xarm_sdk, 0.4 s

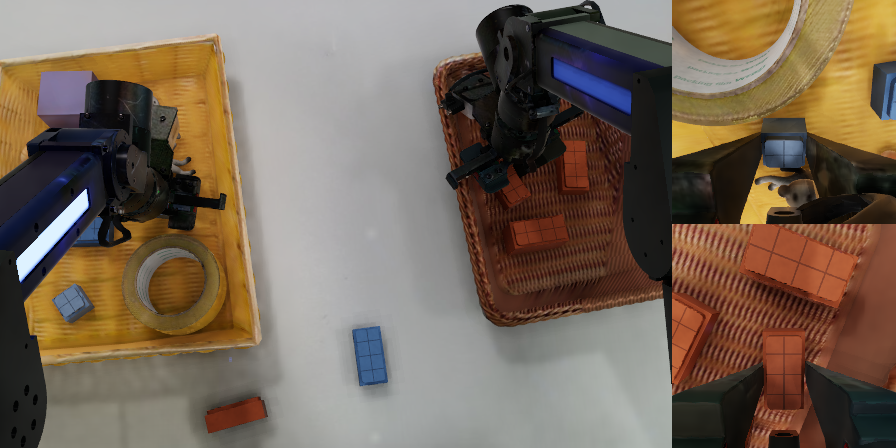R 415 -285 27, -18 -5 -98, -26 97 0, 31. L 481 119 24, 14 -6 -99, 37 93 0, 31. Camera 210 -22 802, 25 -6 -97, -24 -97 0
right.set_servo_cartesian([414.5, -284.6, 26.6, 179.9, -10.7, -165.1])
right.set_gripper_position(316)
left.set_servo_cartesian([481.1, 119.3, 24.2, -179.7, 8.7, 158.6])
left.set_gripper_position(313)

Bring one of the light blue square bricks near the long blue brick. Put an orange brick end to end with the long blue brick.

right.set_servo_cartesian([414.1, -284.0, 47.1, 179.9, -10.7, -165.1])
right.set_gripper_position(0)
left.set_gripper_position(0)
